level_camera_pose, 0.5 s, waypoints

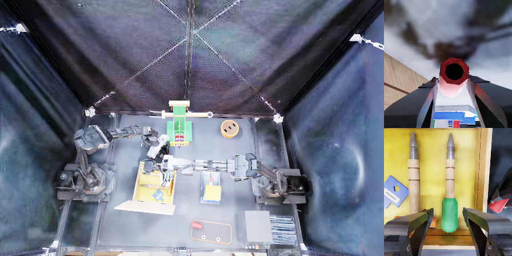R -84 1147 264, -20 98 2, 8 -1 100, 43. L -81 1203 376, 43 81 -39, 50 14 86, 25. Camera 1229, 5 91 42, 100 -5 0
R479787316480598502508499600043 L480801344543581461550514586025

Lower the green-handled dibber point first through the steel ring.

R479794317481598502508500600037 L473802351550582472549500587000
